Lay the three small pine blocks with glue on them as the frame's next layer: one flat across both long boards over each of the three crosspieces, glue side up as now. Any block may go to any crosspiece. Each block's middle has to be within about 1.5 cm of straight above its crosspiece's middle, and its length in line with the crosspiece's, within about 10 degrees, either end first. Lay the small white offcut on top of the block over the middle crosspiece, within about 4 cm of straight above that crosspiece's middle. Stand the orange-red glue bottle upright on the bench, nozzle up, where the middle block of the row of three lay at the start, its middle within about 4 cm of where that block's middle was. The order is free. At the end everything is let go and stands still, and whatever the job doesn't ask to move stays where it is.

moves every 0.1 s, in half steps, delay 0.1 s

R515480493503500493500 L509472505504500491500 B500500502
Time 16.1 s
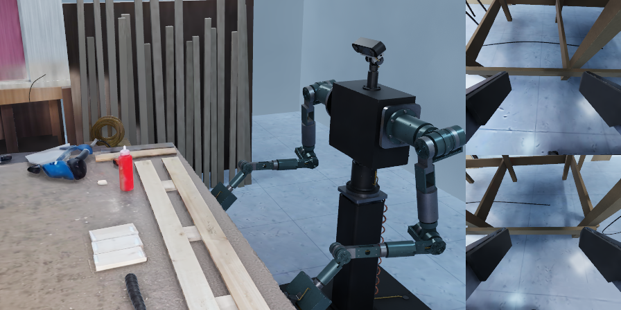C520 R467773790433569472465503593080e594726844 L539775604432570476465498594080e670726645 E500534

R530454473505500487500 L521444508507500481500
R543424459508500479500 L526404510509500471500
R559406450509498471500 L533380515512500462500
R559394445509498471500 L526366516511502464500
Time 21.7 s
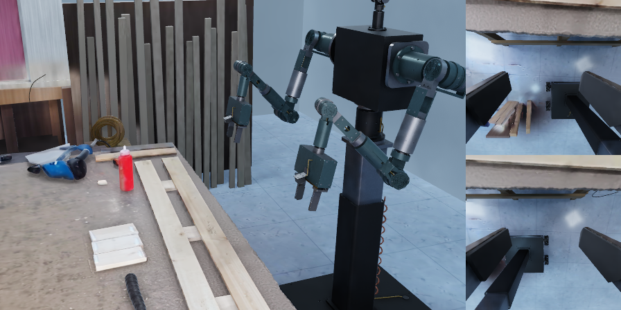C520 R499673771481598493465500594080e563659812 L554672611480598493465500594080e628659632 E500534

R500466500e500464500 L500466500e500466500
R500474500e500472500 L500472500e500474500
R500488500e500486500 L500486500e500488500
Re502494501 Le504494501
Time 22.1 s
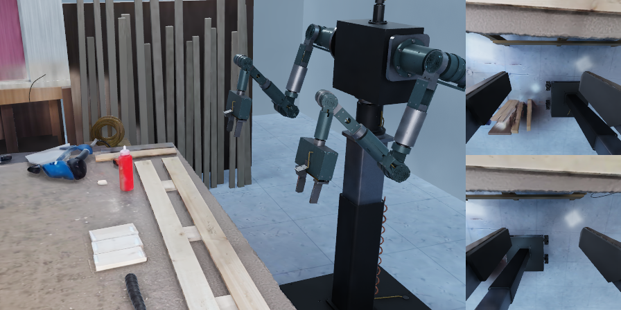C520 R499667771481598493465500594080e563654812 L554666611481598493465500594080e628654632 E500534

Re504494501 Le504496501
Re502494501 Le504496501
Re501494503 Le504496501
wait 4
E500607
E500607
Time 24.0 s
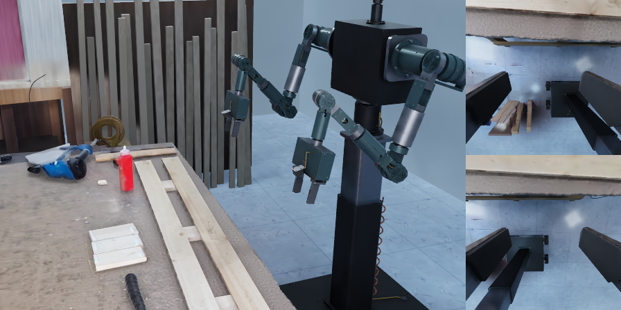C520 R496667769481598493465500594080e560654811 L551666610481598493465500594080e625654630 E500555

B519504499
B519504499
B519504499
B519504500
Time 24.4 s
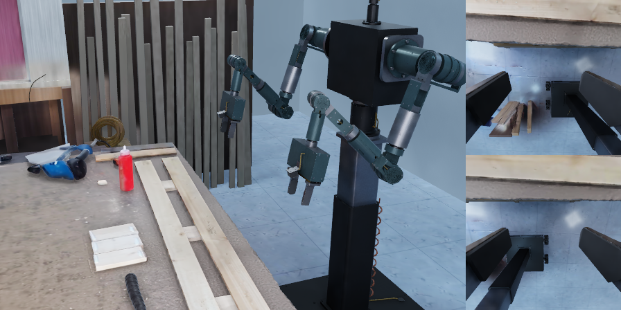C520 R492667767481598493465500594080e556654808 L547666607481598493465500594080e621654628 E500555

B519504499
B519504499
B519504499
B519504499
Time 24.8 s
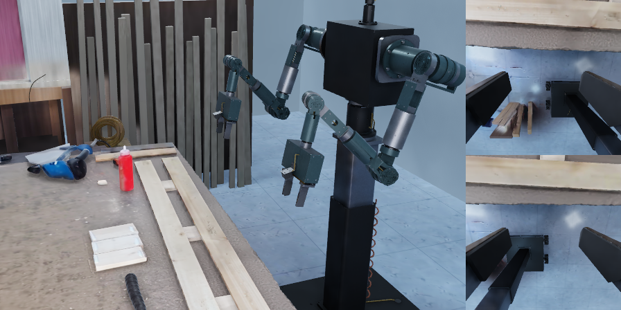C520 R488667764481598493465500594080e551654806 L543666605481598493465500594080e616654625 E500555

B520503499
B520503499
B520503499
B519504499
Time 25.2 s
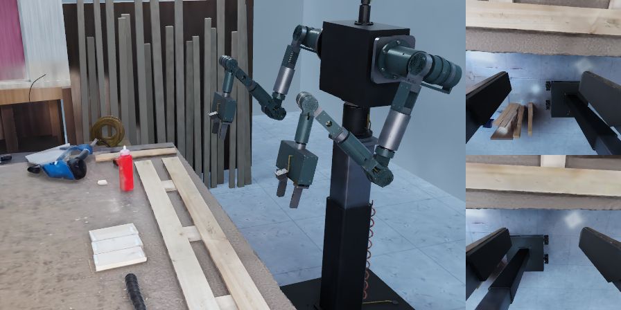C520 R484667762481598493466500594080e547654803 L538666603481598493465500594080e612654623 E500555

B519504499
B519504499
B519504499
B519504499
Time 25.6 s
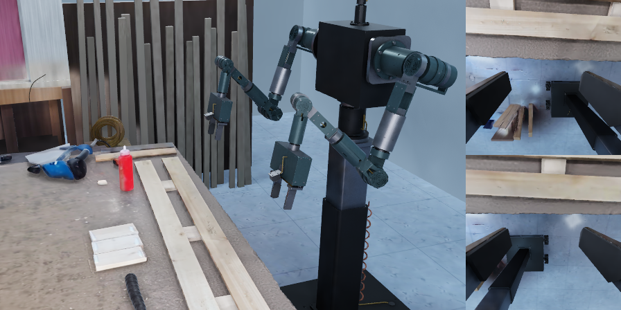C520 R479667760481598493466500594080e543654801 L534666600481598493465500594080e607654620 E500555

B519504499
B519504499
B519504499
B519504499
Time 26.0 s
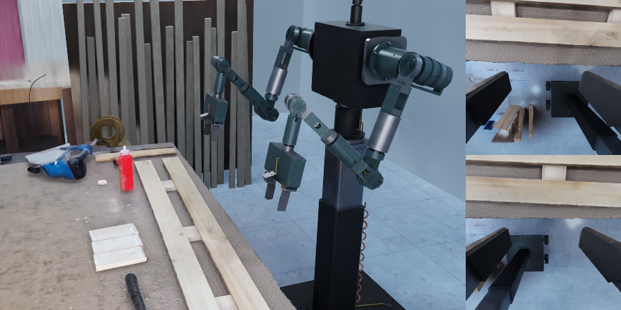C520 R475667758481598493466500594080e539654799 L529666598481598493466500594080e603654618 E500555

B519504499
B519504499
B519504499
B519504499
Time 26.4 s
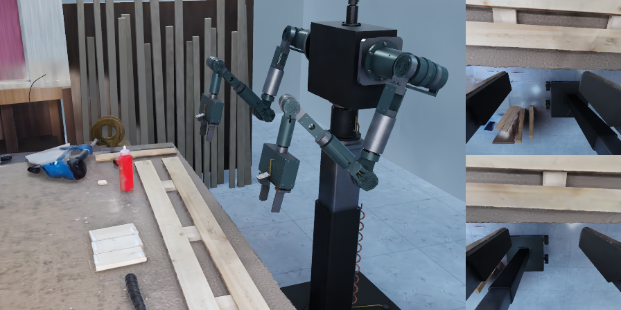C520 R471667755481598493466500594080e535654796 L525666595481598493466500594080e599654615 E500555

B519504499
B519504499
B519504499
B519503499
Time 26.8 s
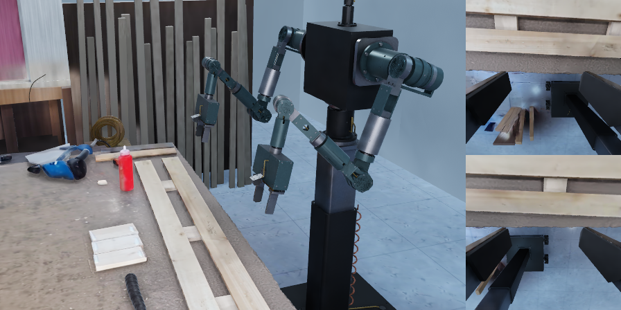C520 R467667753481598493466500594080e531654794 L520666593481598493466500594080e594654613 E500555

B520503499
B520503499
B520504499
B519504499
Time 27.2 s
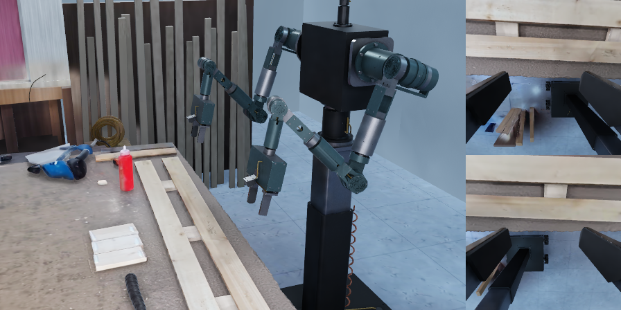C520 R463667751481598493466500594080e526654792 L516666591481598493466500594080e590654610 E500555

B519504499
B519504499
B519504499
B519504499
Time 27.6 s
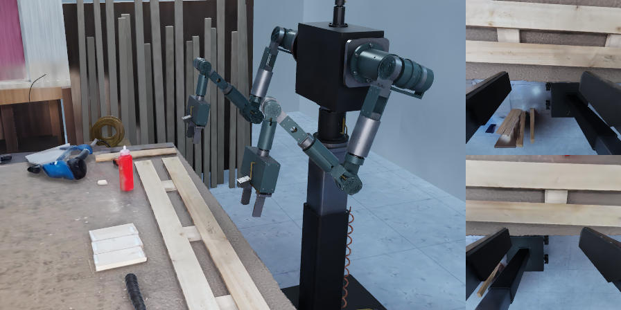C520 R458667749481598493467500594080e522654789 L511666589481598493466500594080e585654608 E500555

B519504499
B519504499
B519504499
B519504499
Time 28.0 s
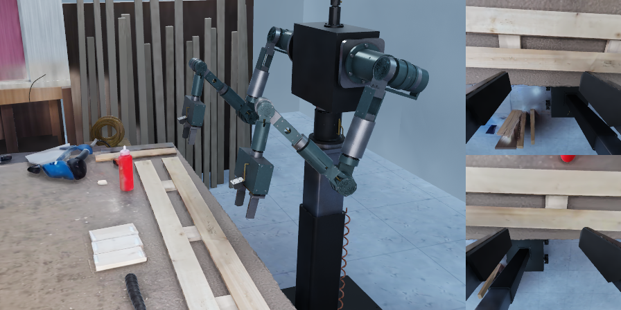C520 R454667747481598493467500594080e518654787 L507666586481598493466500594080e581654605 E500555

B519504499
B519504499
B519504499
B519504499
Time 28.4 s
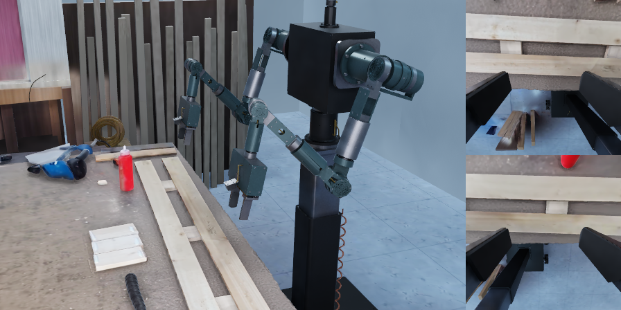C520 R450667744481598493467500594080e514654785 L502666584481598493467500594080e576654603 E500555

B519504499
B519504499
B519504499
B519504499
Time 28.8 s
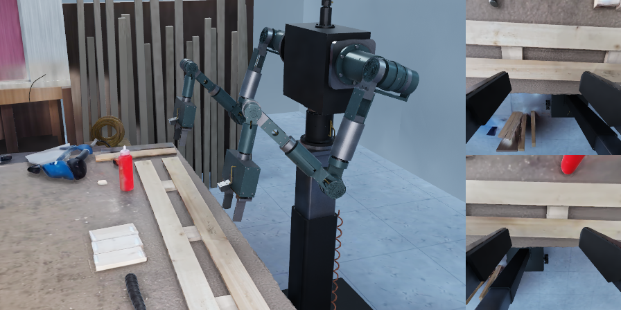C520 R446667742481598494467500594080e510654782 L498666582481598493467500594080e572654601 E500555

B520504499
B520503499
B520503499
B519503499
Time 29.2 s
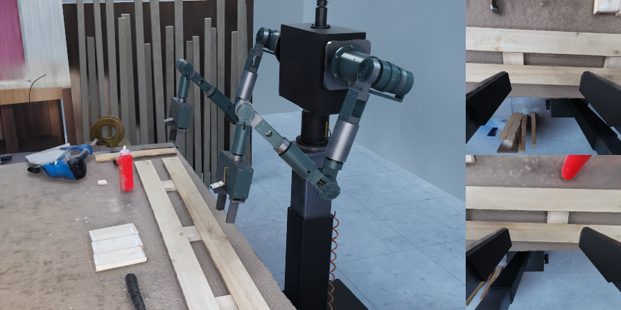C520 R441667740481598494467500595080e506654780 L493666579481598493467500594080e567654598 E500555

B519504499
B519504499
B519504499
B519504499
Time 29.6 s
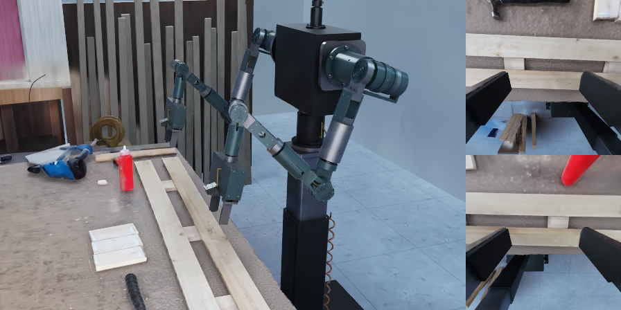C520 R437667738481598494467500595080e502654778 L489666577481598493467500594080e563654596 E500555

B519504498
B519504499
B519504499
B519504499
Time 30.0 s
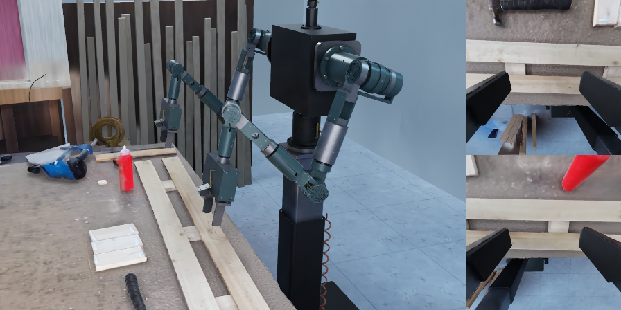C520 R433667736481598494468500595080e497654776 L484666575480598493467500594080e558654594 E500555

B519504499
B519504499
B519504499
B519504499
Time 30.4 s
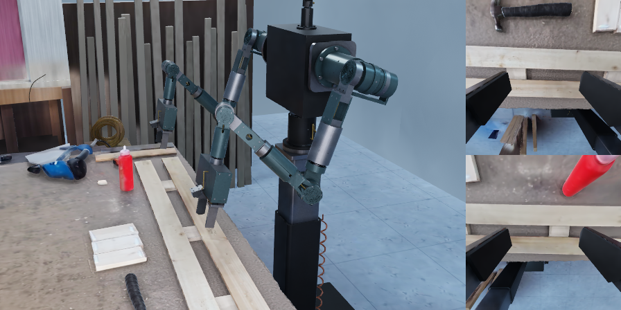C520 R429667734481598494468500595080e493654773 L480666573480598493467500595080e554654591 E500555

B520504499
B519504499
B520504498
B519504499
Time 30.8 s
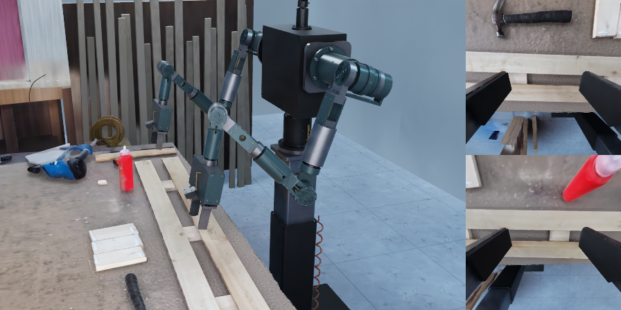C520 R424667731481598494468500595080e489654771 L475666570480598493468500595080e549654589 E500555

B519504499
B519504499
B519504499
B519503499
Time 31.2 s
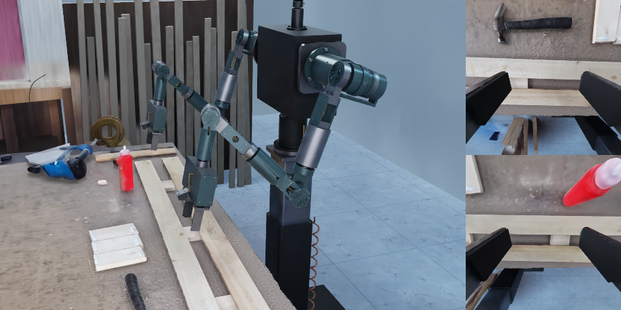C520 R420667729481598494468500595080e485654769 L470666568480598493468500595080e544654586 E500555

B519503499
B519503499
B519504499
B520504498
